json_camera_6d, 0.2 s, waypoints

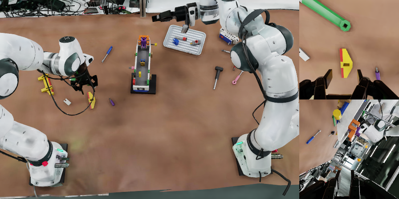R 25 -431 1219, -98 17 6, -5 10 -99, 26. L -343 -47 1283, 6 63 77, 96 -26 13, 59. Camera 1221, 0 -43 -90
{"right": {"position": [0.025, -0.431, 1.219], "rotation": [0.174, 0.981, 0.090, -0.045, 0.099, -0.994], "gripper": 0.026}, "left": {"position": [-0.343, -0.047, 1.283], "rotation": [-0.280, -0.734, 0.619, 0.958, -0.255, 0.131], "gripper": 0.059}}

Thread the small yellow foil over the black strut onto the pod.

{"right": {"position": [0.025, -0.431, 1.219], "rotation": [0.174, 0.981, 0.090, -0.045, 0.099, -0.994], "gripper": 0.026}, "left": {"position": [-0.341, -0.042, 1.285], "rotation": [-0.284, -0.728, 0.624, 0.956, -0.265, 0.127], "gripper": 0.059}}
